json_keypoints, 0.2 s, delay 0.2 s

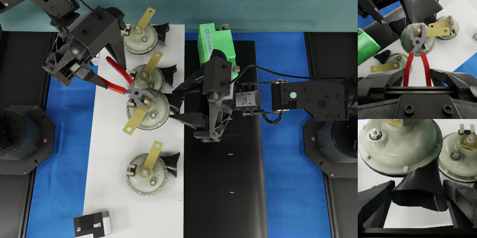R 27 5 269, 9 88 -47, 99 -10 0, 48. L 66 126 324, -33 -39 -86, -80 60 3, 47. Camera -166 -4 811, 28 0 -96, 1 -100 0
{"right": {"points": [15.6, -100.1, 325.6, -7.2, 8.9, 269.4, 60.5, 1.8, 269.4]}, "left": {"points": [105.7, 173.4, 426.6, 39.3, 146.5, 324.6, 92.8, 106.1, 322.5]}}

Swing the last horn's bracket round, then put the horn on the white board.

{"right": {"points": [15.7, -100.1, 325.6, 14.6, 6.6, 269.4, 38.8, 4.1, 269.4]}, "left": {"points": [104.1, 173.0, 425.6, 38.8, 145.7, 323.6, 89.4, 106.8, 321.5]}}
